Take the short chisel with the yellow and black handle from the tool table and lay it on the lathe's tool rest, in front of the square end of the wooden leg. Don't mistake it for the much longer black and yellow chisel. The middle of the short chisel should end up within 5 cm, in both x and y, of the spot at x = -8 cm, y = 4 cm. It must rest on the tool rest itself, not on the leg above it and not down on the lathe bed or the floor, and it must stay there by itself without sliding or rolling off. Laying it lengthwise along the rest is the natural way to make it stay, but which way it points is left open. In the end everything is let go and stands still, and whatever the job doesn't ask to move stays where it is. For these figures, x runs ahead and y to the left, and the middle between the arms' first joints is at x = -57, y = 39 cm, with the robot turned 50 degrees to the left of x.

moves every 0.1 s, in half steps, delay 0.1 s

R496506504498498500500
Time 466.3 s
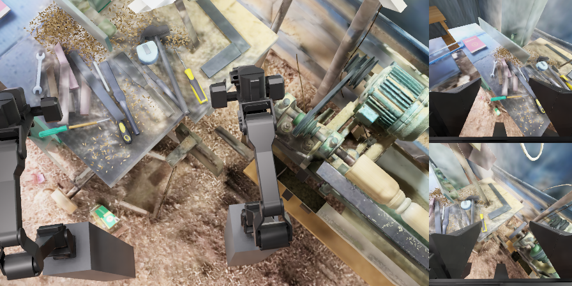C574 R519830386489566574599500515086 L380828371490564576599499514086

R483522519492494499500
R465544539484490495500
R448566552477484494500
R434588557473480492500
R426606556471480492500
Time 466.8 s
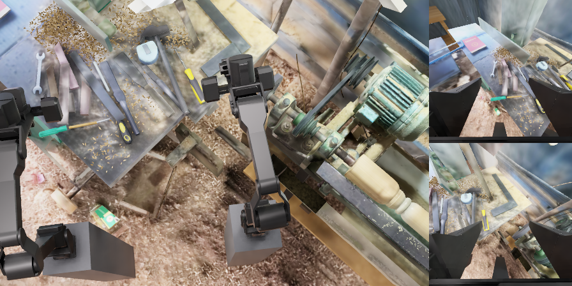C574 R510844396485577562597499525086 L380828372490564576599499514086

R420620550469478490500
R421626538469478488500
R424622528471478490500
R435610517475482492500
R450588508481486493500
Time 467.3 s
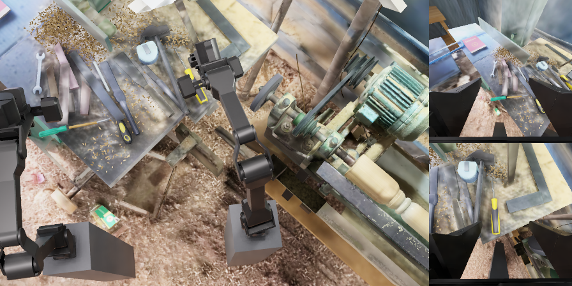C574 R491874404483592536590500543086 L380828372490564576599499514086

R470554502490492495500
R488520501
hold
hold
hold
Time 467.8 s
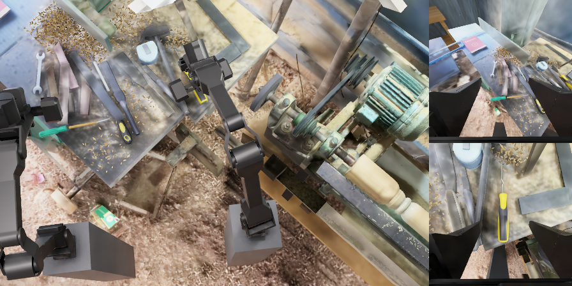C574 R488881404484594531589500546086 L380828372490564576599499514086

hold
R500502502500500500460
R500504500500500500460
R498510500500500500471
R498516500500500500493
R498522500500500500509
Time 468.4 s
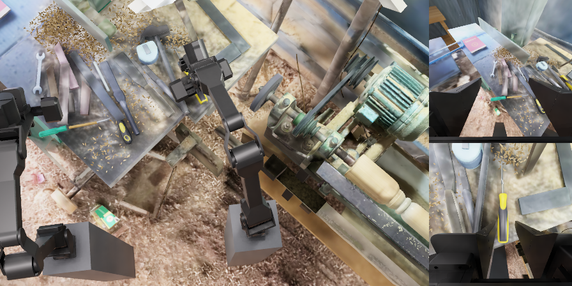C574 R488883405484594531589500546046 L380828372490564576599499514086

R498524500
R498524500
R498520500
R496518500
R498516500
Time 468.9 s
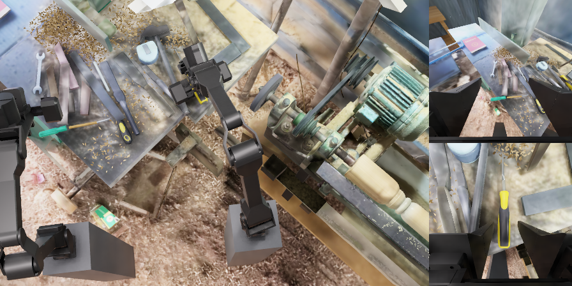C574 R487888405484594531589500546044 L380828372490564576599499514086

R500514500
R498512500
R498512502
R500512500
R500510500
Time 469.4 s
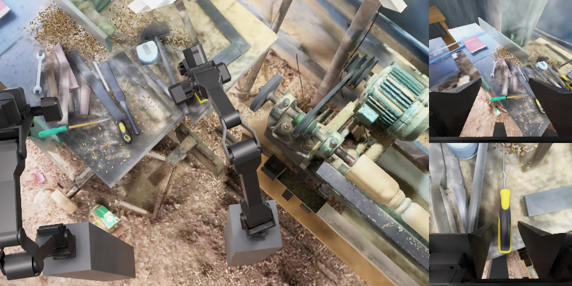C574 R487891405484594531589500547044 L380828372490564576599499514086

R500510502
R500510500
R498510500
R498510500
R498510502
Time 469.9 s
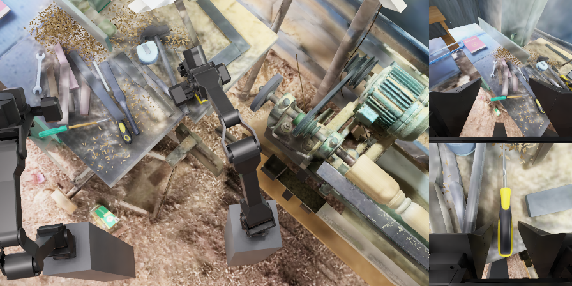C574 R487893406484594531589500547044 L380828372490564576599499514086

R500510502
R500510500
R500510500
R500508500
R500506500
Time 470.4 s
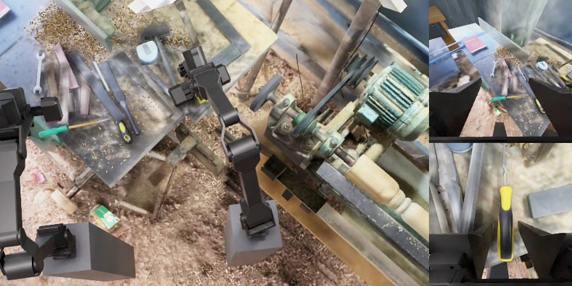C574 R486895406484594531589500547044 L380828372490564576599499514086

R500504500
hold
hold
hold
R500502500500500500460
R500500500500500500460
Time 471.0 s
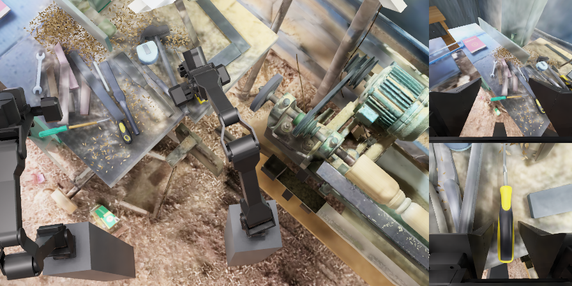C574 R486895406484594531589500547028 L380828372490564576599499514086

R502500500500500500471
R500500498500500500477
R500500500500500500477
R500500500500500500477
R500488500
R500476500
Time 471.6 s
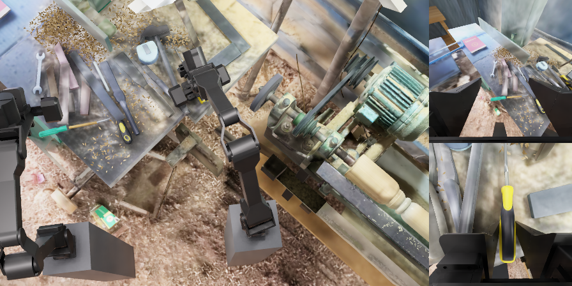C574 R486895406484594531589500547023 L380828372490564576599499514086

R500468500
R500466500500502500490
R500468500
R500468498502504500490
R502468496
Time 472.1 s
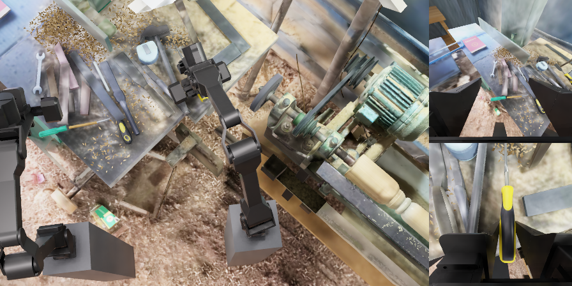C574 R487887405485594531589499545023 L380828372490564576599499514086

R501470492
R504472494
R503472492500502502490
R505472488
R505470488
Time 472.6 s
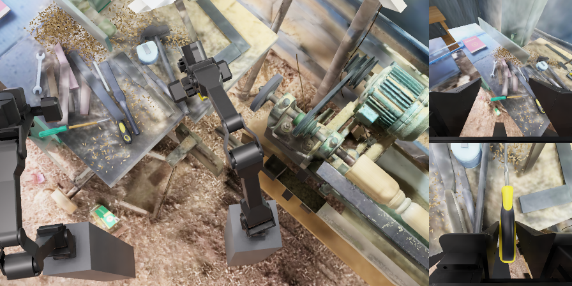C574 R488881403485594532590499544023 L380828372490564576599499514086

R507472487500502500490
R507474485
R507474485
R507474483502502500490
R507476483
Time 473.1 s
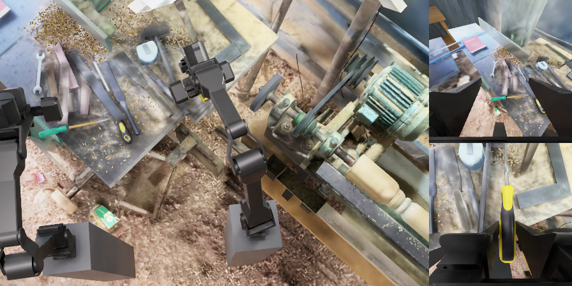C574 R489874399485594532590500543023 L380828372490564576599499514086

R507476483500504500490
R507476483
R507474481
R509474483
R505484490
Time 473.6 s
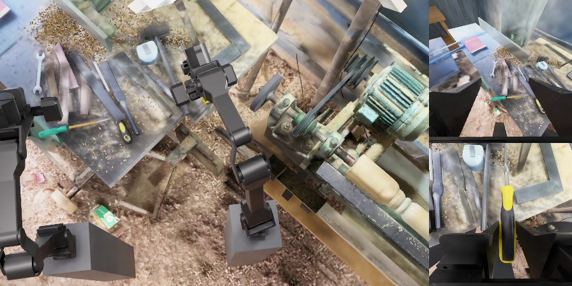C574 R491868395486594532591500541023 L380828372490564576599499514086

R502494496
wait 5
R508502503500506500490
R533504508498518500490
R567508513496534500490
R602514516494550500490
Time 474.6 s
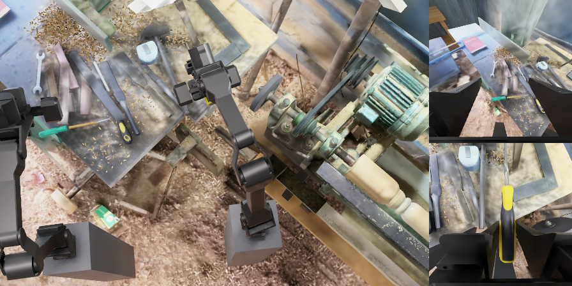C574 R497868396490594532595500530023 L380828372490564576599499514086

R629518514494564500490
R655520504494578500490
R674524489494588500490
R688524472494598502490
R695524451494604502490
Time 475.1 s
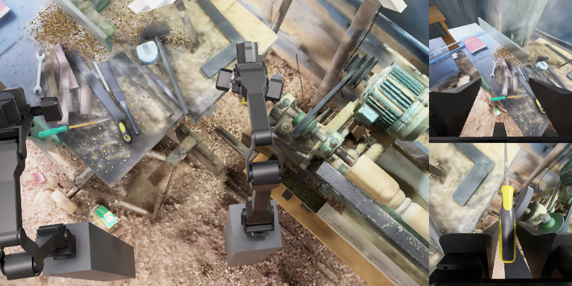C574 R537873395511596527593500462023 L380828372490564576599499514086

R695524429496608500490
R685524406496610498490
R672524387498610498490
R655522372500608496490
R632522362498604494490
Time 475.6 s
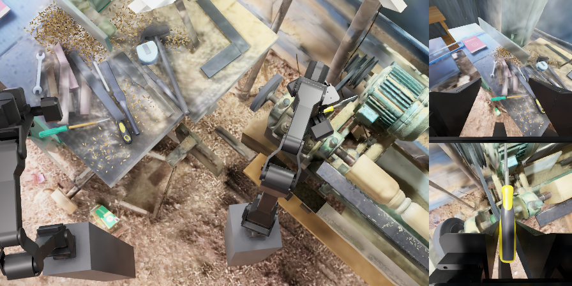C574 R581879370529596504523497403023 L380828372490564576599499514086

R609520357498600494490
R586516363500592494490
R566512371499582492490
R545510386497570492490
R529508406498556494490
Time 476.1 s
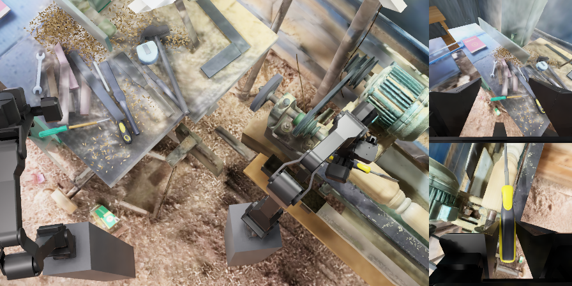C574 R601883337529594480449497414023 L380828372490564576599499514086

R519506430500540496490
R509504459500524498490
R505500486500510498490
R500500498
hold
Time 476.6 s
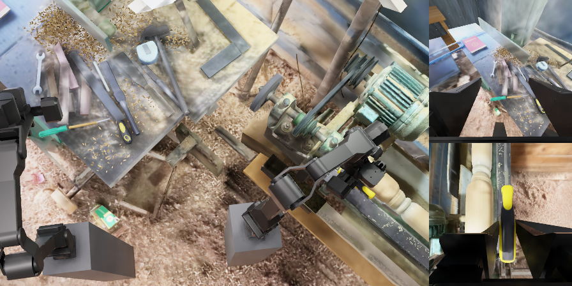C574 R603884328526593473433498426023 L380828372490564576599499514086

hold
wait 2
R500512500502500502490
R500524498
R498532498
R498530498502500502490
